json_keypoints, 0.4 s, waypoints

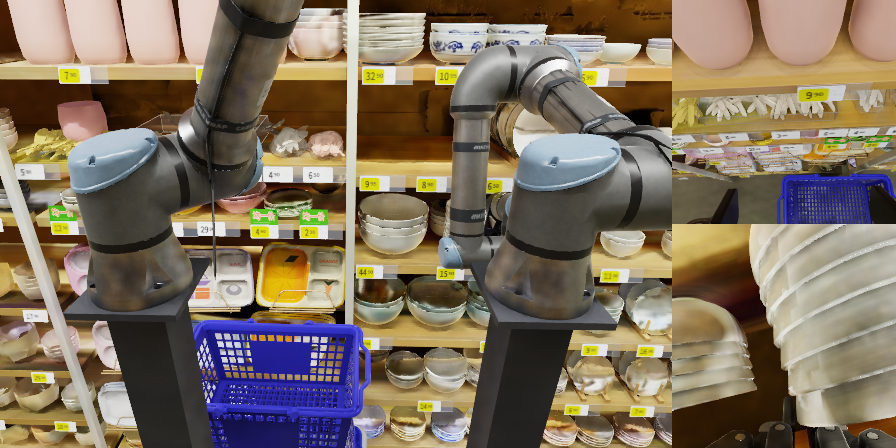R 619 -419 -110, 93 -3 -36, 14 95 26, 12. L 371 363 440, 49 2 -87, -2 -100 -3, 88. Camera -575 -18 399, 90 3 -44, 3 -100 0
{"right": {"points": [507.6, -414.8, -66.7, 617.2, -433.8, -114.4, 621.6, -403.4, -106.0]}, "left": {"points": [312.8, 360.6, 544.5, 370.2, 309.6, 437.8, 371.9, 417.1, 441.5]}}

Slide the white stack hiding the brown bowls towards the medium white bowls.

{"right": {"points": [506.0, -421.5, -67.5, 616.3, -434.9, -113.9, 619.0, -415.7, -108.6]}}
